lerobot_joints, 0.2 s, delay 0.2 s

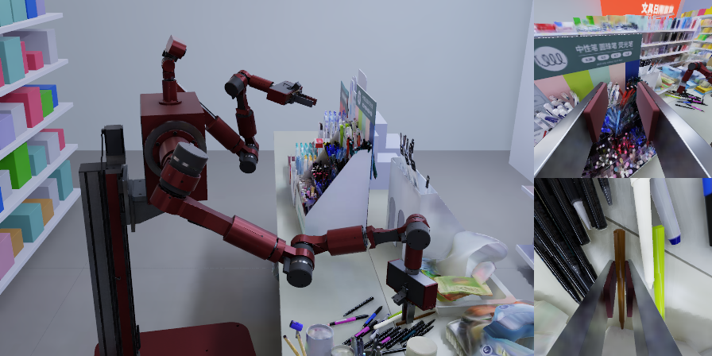R joints 151 -80 -69 -43 -14 104 142, 642 -486 17, 0 -1 -100, -26 96 -1, 9. L joints -134 -87 115 -146 -23 103 -20, 553 244 478, 78 -57 -24, -59 -81 0, 29. Torso joints 566. Base. Camera -37 -1800 958, 19 92 -34, 98 -20 0
{"right_j1.pos": 151.4, "right_j2.pos": -79.8, "right_j3.pos": -69.4, "right_j4.pos": -43.5, "right_j5.pos": -14.2, "right_j6.pos": 104.1, "right_j7.pos": 142.3, "right_grip.pos": 10, "left_j1.pos": -133.8, "left_j2.pos": -87.5, "left_j3.pos": 114.5, "left_j4.pos": -145.7, "left_j5.pos": -23.3, "left_j6.pos": 103.0, "left_j7.pos": -19.9, "left_grip.pos": 32, "t1.pos": 565.6, "forward.pos": 0.0, "left.pos": 0.0, "turn_left.pos": 0.0}

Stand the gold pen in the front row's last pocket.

{"right_j1.pos": 155.6, "right_j2.pos": -79.2, "right_j3.pos": -71.9, "right_j4.pos": -39.9, "right_j5.pos": -18.3, "right_j6.pos": 112.1, "right_j7.pos": 141.3, "right_grip.pos": 2, "left_j1.pos": -133.8, "left_j2.pos": -87.5, "left_j3.pos": 114.5, "left_j4.pos": -145.7, "left_j5.pos": -23.3, "left_j6.pos": 103.0, "left_j7.pos": -19.9, "left_grip.pos": 32, "t1.pos": 565.6, "forward.pos": 0.0, "left.pos": 0.0, "turn_left.pos": 0.0}
